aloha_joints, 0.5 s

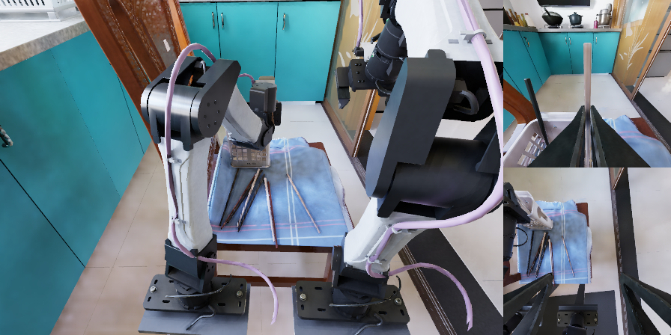R joints -12 74 92 -79 -6 -11, 279 -191 323, 49 0 -87, 1 -100 1, 90. L joints -21 104 52 44 -23 -1, 497 31 221, 99 4 -13, 4 -100 -3, 6. Camera -240 1 556, 78 8 -62, 7 -100 -4
[-0.359, 1.809, 0.904, 0.765, -0.402, -0.018, 0.06, -0.211, 1.300, 1.600, -1.371, -0.100, -0.193, 1.00]

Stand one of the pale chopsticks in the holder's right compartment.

[-0.351, 1.863, 0.892, 0.857, -0.370, -0.002, 0.00, -0.211, 1.300, 1.600, -1.371, -0.100, -0.193, 1.00]
